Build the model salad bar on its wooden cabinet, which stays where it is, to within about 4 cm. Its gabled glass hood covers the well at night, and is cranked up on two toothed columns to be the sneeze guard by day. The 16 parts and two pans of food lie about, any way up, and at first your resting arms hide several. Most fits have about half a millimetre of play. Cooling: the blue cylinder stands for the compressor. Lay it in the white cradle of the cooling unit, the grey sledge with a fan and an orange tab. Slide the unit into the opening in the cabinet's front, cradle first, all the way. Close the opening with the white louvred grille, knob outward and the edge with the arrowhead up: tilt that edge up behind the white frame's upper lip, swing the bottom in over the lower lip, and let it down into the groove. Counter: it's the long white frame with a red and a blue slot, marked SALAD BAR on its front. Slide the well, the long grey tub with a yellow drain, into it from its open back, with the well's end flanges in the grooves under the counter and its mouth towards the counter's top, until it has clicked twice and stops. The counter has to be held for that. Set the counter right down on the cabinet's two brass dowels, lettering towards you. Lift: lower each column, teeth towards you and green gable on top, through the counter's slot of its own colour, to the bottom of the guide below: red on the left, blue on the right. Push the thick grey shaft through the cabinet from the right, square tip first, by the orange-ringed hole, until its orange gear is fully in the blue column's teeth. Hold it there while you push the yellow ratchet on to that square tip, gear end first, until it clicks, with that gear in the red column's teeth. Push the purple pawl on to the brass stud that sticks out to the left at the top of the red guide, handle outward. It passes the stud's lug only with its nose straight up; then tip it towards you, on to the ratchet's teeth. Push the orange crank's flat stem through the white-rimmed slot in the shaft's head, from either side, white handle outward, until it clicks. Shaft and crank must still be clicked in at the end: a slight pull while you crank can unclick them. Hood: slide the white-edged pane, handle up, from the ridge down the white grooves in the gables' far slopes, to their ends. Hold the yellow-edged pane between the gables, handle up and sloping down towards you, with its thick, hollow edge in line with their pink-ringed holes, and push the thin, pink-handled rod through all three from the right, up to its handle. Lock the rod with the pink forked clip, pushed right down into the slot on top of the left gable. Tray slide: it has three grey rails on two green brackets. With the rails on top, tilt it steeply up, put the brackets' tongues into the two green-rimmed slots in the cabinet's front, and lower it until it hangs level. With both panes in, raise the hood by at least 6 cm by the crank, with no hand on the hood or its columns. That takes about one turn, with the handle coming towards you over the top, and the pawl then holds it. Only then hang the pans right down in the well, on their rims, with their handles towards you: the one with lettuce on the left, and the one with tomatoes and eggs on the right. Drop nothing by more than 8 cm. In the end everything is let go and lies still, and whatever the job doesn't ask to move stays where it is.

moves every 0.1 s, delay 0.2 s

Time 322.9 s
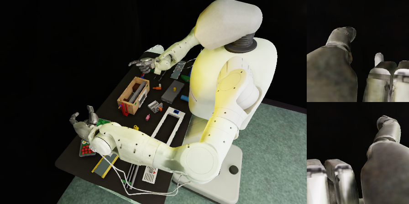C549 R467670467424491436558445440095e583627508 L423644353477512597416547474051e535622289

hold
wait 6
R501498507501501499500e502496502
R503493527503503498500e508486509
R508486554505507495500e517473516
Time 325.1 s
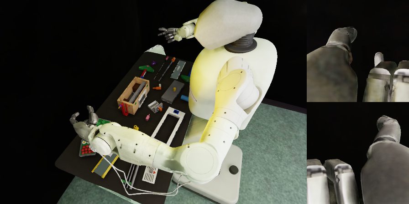C549 R512650545400505493501423437095e633603516 L423644353477512597416547474049e535622289

hold
hold
hold
R500500500500500500460
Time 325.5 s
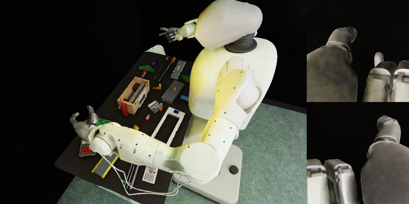C549 R513650546400504494500422438095e635603516 L423644353477512597416547474049e535622289

R500500500500500500460
R500500500500500500478
hold
hold
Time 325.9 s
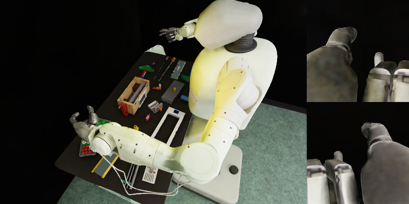C549 R513650546400504494500422438052e635603516 L423644353477512597416547474049e535622289

hold
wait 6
L501501503499501500500e500500500
L504505511498503501500e498502502
L508511522496506502500e496505505
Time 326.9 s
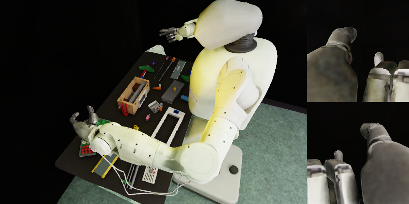C549 R513650546400504494500422438049e635603516 L423645353478513597416547474049e534622289

L512515533495509503500e494507508
L517518544494511505500e492508510
L523521553492514507500e490510513
L530522560491518509500e488511515
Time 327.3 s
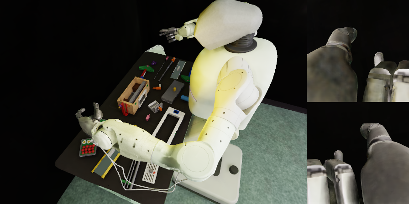C549 R513650546400504494500422438049e635603516 L427650364487519597412542480049e532624292

L537523567491521510500e487511518
L544523572491523511500e485510521
L553522574491525513500e485510523
L561521573492528515500e485509525
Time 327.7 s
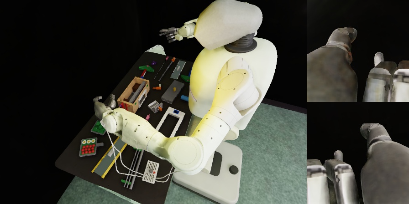C549 R513650546400504494500422438049e635603516 L441660391511532594404528501049e527629299

L569520571492530516500e484508527
L575519567492532518500e484506529
L580519560493533519500e484504531
L584520551494534519500e485502531
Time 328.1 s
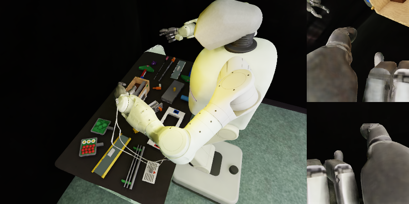C549 R513650546400504494500422438049e635603516 L468669422538550578409508540049e521632309

L584521541494535520500e486500532
L583521530495535521500e487498532
L579522520495535520500e489497531
L573523511495534520500e490496531
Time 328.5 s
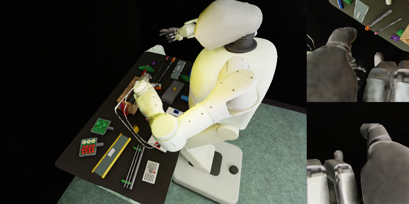C549 R513650546400504494500422438049e635603516 L504679442552571547441491580049e514633323

L566523503496532519500e491494530
L557522496497531518500e493493527
L548521492497529517500e494493526
L539520489497525516500e496493523
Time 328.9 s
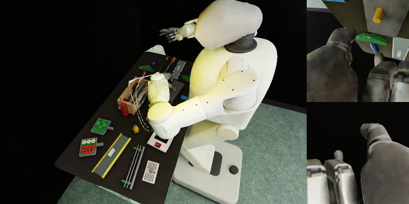C549 R513650546400504494500422438049e635603516 L534689445544588516491487599049e510631335

L531519488498522514500e497494520
L523516488498519512500e498494517
L517512489498516510500e498495514
L511508492499511507500e499496510
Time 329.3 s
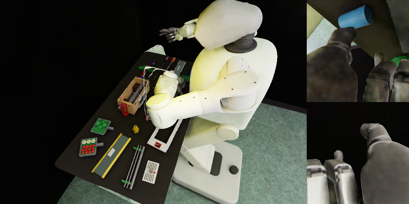C549 R513650546400504494500422438049e635603516 L549698440525597499529493596049e508628344

L506505496500506503500e500498506
L503502499e500500502
hold
hold
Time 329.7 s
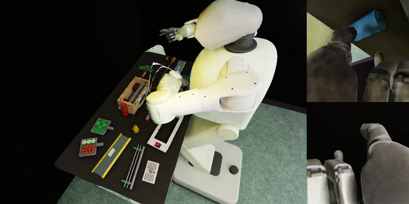C549 R513650546400504494500422438049e635603516 L553701437517598495542497591049e508627348

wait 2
L501504499
L501508499
L501509499e498493507
L501509499e497490509
L499507500
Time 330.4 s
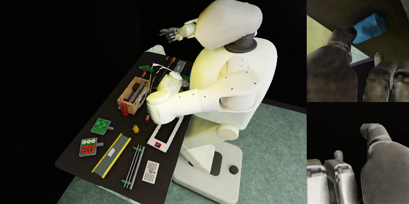C549 R513650546400504494500422438049e635603516 L554703437517598495542497590049e508627348

L500506500
L501506500500499500500
L501504500e499494506
L500504500e498491507
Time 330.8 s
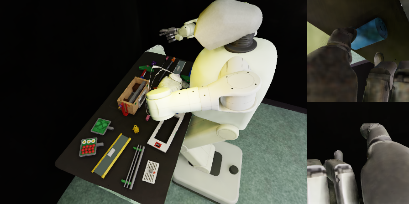C549 R513650546400504494500422438049e635603516 L554706437517598495542497591049e508625351

L499504500
L501504500
L501504500
L501503500
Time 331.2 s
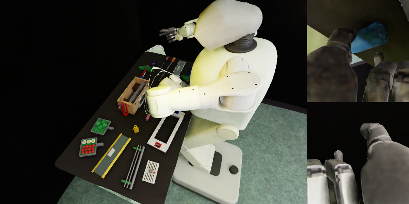C549 R513650546400504494500422438048e635603516 L554708437517598495542497591049e507624352

L501503500
L500504500e499495506
L500504500e499495506
L500503501
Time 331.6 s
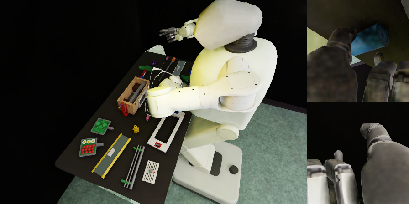C549 R513650546400504494500422438048e635603516 L554710437517598495542497591049e508624353

L501503500
L501503500
L500502500
L501501500500500500487
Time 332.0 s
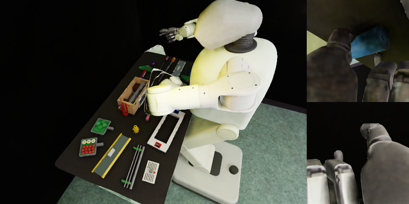C549 R513650546400504494500422438048e635603516 L555711437517598495542497591049e508624354

L503501500500500500487
L503501500
L502501499500500500485e499496504
L500501500500500500484e499495503
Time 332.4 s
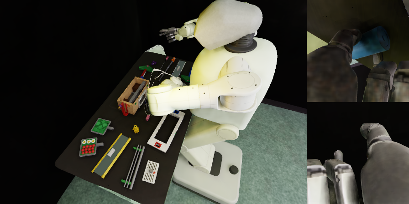C549 R513650546400504494500422438048e635603516 L555711437517598495542497591035e508624355

L499500501500500500491
L500499500500500500491
L500499500500500500491
hold
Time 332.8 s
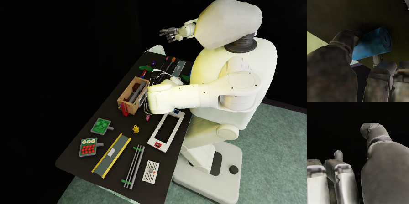C549 R513650546400504494500422438048e635603516 L556712436517598495542498591030e508623356

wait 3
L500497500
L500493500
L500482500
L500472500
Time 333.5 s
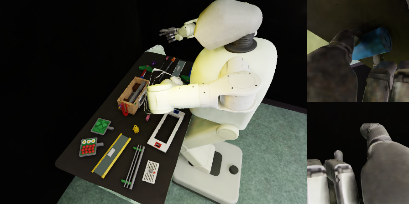C549 R513650546400504494500422438048e635603516 L556711436517598495542498591030e507622355

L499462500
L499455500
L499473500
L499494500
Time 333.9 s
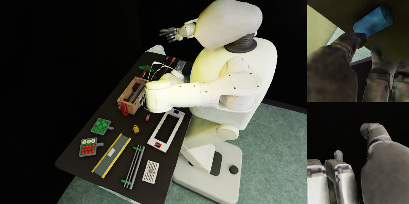C549 R513650546400504494500422438048e635603516 L556697437517598495542498591016e506616353

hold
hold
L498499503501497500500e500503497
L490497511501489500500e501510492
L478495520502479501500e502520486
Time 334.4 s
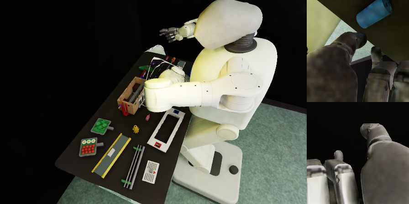C549 R513650546400504494500422438048e635603516 L555693437517598495541497591017e505614351

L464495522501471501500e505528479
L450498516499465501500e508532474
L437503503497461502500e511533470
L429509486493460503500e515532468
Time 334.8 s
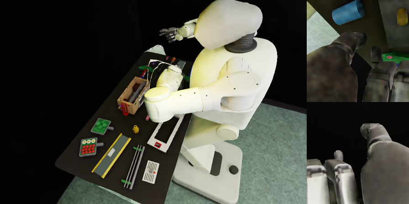C549 R513650546400504494500422438048e635603516 L543691445515599503507496600017e507622344

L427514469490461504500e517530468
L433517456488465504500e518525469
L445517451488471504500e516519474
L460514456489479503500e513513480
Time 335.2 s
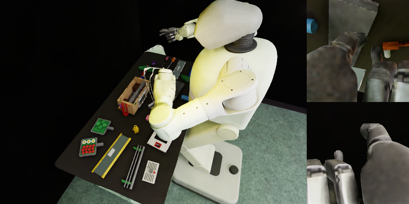C549 R513650546400504494500422438048e635603516 L513695437509600499451506587017e513635332

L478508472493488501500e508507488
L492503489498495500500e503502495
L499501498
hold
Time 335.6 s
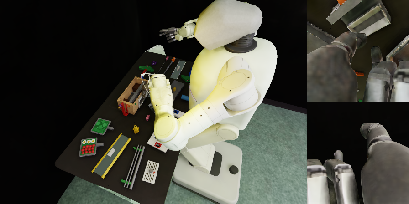C549 R513650546400504494500422438048e635603516 L498699422507599488430514570017e518640324

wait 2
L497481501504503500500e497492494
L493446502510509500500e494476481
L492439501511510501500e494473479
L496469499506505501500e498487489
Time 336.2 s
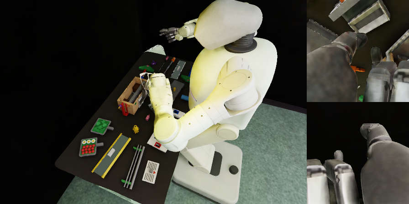C549 R513650546400504494500422438048e635603516 L498692422507599492433511573017e517638322

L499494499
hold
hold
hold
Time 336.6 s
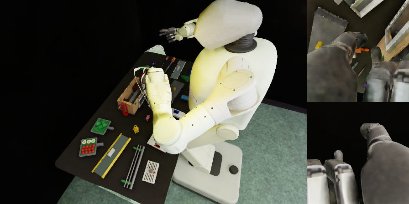C549 R513650546400504494500422438048e635603516 L496681422506600500438504578017e516631316

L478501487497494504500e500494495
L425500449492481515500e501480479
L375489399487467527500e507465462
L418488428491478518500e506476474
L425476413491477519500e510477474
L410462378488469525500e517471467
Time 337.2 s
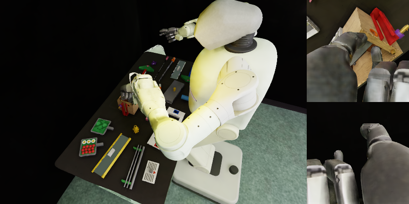C549 R513650546400504494500422438048e635603516 L464679397485598486417495556017e518623307

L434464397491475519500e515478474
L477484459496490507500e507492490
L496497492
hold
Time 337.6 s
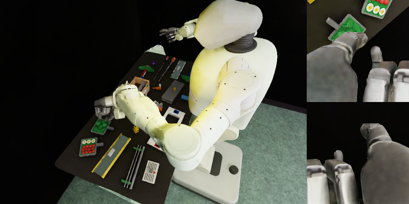C549 R513650546400504494500422438048e635603516 L436667359468588465407477528017e523614298

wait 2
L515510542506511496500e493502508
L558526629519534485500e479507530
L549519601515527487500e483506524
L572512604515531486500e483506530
